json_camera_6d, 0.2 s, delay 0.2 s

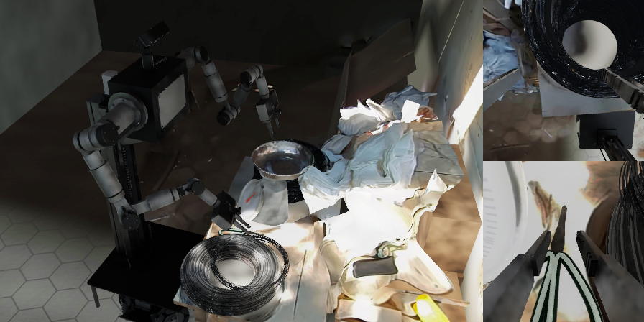R 25 283 1988, 71 62 34, -10 56 -82, 30. L 159 -144 2250, 29 84 46, -34 54 -77, 92. Camera 1389, 0 -83 -56
{"right": {"position": [0.025, 0.283, 1.988], "rotation": [0.699, -0.549, -0.459, -0.099, 0.562, -0.821], "gripper": 0.030}, "left": {"position": [0.159, -0.144, 2.250], "rotation": [0.896, -0.067, -0.438, -0.338, 0.537, -0.773], "gripper": 0.092}}

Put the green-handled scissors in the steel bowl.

{"right": {"position": [0.029, 0.286, 1.996], "rotation": [0.698, -0.548, -0.460, -0.098, 0.564, -0.820], "gripper": 0.029}, "left": {"position": [0.159, -0.143, 2.250], "rotation": [0.897, -0.068, -0.437, -0.336, 0.537, -0.774], "gripper": 0.092}}
